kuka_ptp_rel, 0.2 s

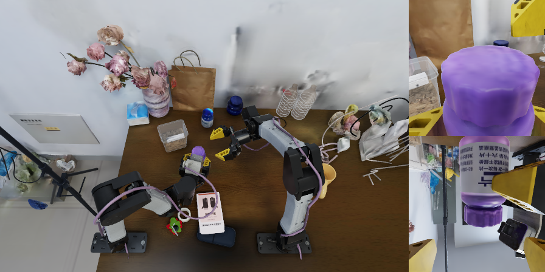R joints 16 112 84 -53 -75 97, 320 -47 195, -24 94 -26, -97 -25 -4, 73. L joints -61 103 30 66 -46 -5, 295 21 143, 96 -26 -8, -26 -97 0, 58. Camera -141 16 977, 54 -2 -84, 0 -100 3

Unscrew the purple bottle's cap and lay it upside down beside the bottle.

R: PTP_REL {A1 0.76, A2 1.35, A3 1.49, A4 -1.69, A5 -0.32, A6 -1.18}
R: GRIP(72.0)
L: PTP_REL {A1 0.00, A2 -0.02, A3 0.05, A4 -0.02, A5 0.02, A6 0.05}
L: GRIP(17.1)
